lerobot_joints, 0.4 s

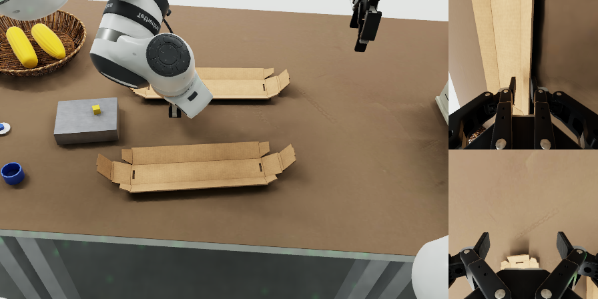R joints 2 8 4 -108 1 115 101, 584 -306 169, -1 0 -100, -100 6 1, 88. L joints -12 16 -22 -129 85 153 -19, 541 88 22, 61 4 -79, -79 -6 -61, 26. Camera -246 -17 721, 66 -1 -75, 3 -100 4
{"right_j1.pos": 2.3, "right_j2.pos": 8.0, "right_j3.pos": 4.2, "right_j4.pos": -108.3, "right_j5.pos": 0.8, "right_j6.pos": 114.5, "right_j7.pos": 100.8, "right_grip.pos": 100, "left_j1.pos": -11.9, "left_j2.pos": 15.6, "left_j3.pos": -22.5, "left_j4.pos": -128.6, "left_j5.pos": 85.0, "left_j6.pos": 153.2, "left_j7.pos": -19.2, "left_grip.pos": 29}

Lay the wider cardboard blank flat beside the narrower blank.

{"right_j1.pos": 2.3, "right_j2.pos": 8.0, "right_j3.pos": 4.2, "right_j4.pos": -108.3, "right_j5.pos": 0.8, "right_j6.pos": 114.5, "right_j7.pos": 100.8, "right_grip.pos": 100, "left_j1.pos": -11.9, "left_j2.pos": 16.6, "left_j3.pos": -22.3, "left_j4.pos": -128.1, "left_j5.pos": 86.6, "left_j6.pos": 153.2, "left_j7.pos": -19.8, "left_grip.pos": 8}
